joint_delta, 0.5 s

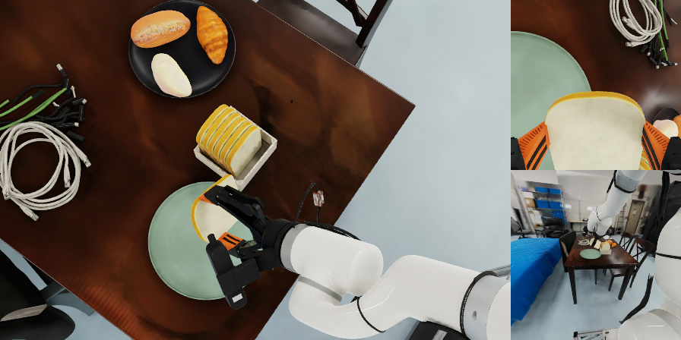R joints 9 -18 -64 0 3 -60, 765 118 159, 75 12 -65, 64 -39 67, 97. Camera 558 249 1429, 15 -20 -97, -81 -58 0

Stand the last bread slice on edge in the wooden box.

R457530578441652719499
